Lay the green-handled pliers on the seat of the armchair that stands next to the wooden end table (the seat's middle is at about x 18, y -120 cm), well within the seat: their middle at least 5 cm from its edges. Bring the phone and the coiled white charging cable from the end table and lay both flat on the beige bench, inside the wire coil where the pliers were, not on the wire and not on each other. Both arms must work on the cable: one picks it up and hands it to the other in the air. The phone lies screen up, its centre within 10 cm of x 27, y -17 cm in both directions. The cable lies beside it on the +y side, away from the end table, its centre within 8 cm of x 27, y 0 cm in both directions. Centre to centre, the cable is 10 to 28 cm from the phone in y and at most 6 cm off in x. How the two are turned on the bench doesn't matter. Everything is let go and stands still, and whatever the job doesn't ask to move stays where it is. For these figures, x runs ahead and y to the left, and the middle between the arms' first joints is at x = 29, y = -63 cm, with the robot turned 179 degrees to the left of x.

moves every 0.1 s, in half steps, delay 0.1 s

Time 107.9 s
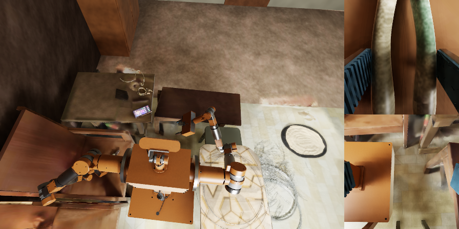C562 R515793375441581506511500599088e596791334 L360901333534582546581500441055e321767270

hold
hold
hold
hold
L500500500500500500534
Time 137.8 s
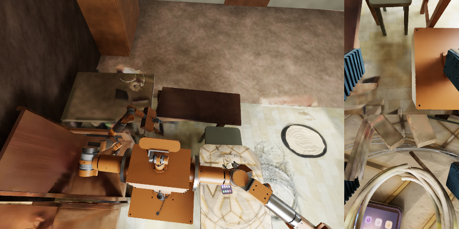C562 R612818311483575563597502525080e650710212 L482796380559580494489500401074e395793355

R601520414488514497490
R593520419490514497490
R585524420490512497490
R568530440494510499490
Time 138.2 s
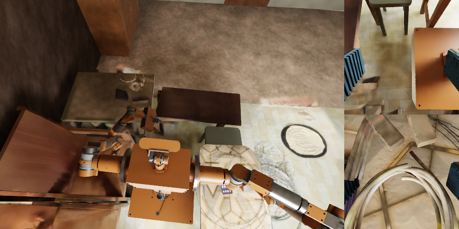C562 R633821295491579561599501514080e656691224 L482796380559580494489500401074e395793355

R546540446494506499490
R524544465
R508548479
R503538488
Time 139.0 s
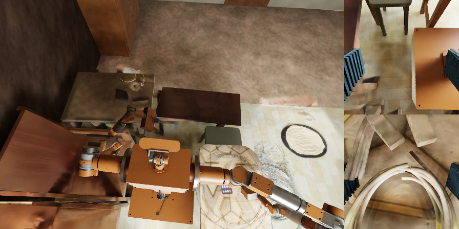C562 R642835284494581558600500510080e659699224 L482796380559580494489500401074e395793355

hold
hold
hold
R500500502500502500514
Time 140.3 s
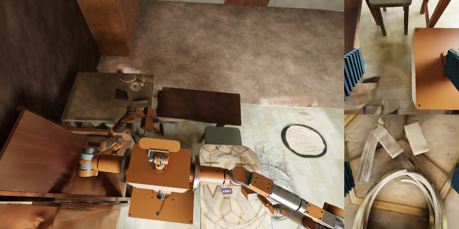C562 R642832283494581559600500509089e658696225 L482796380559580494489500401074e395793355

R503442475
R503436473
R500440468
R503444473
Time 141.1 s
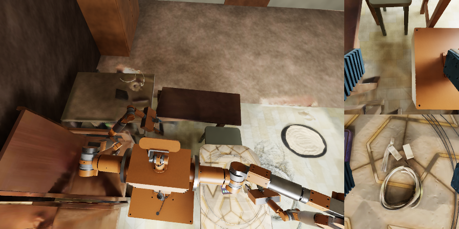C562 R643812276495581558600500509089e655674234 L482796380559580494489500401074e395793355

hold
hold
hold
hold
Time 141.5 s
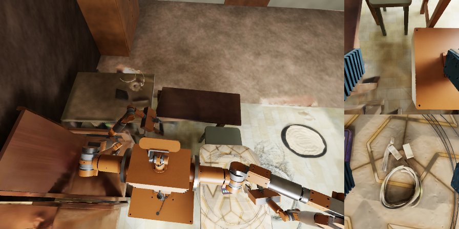C562 R643812276495581558600500509089e655673234 L482796380559580494489500401074e395793355

hold
hold
hold
hold
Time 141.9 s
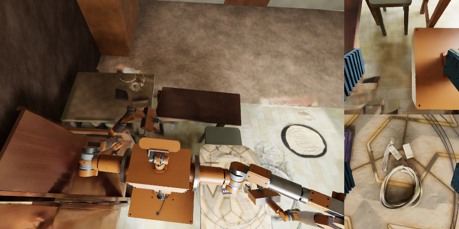C562 R643812276495581558600500509089e655673234 L482796380559580494489500401074e395793355

hold
hold
hold
hold
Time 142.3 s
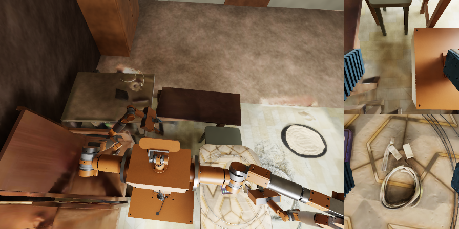C562 R643812276495581558600500509089e655673234 L482796380559580494489500401074e395793355

done
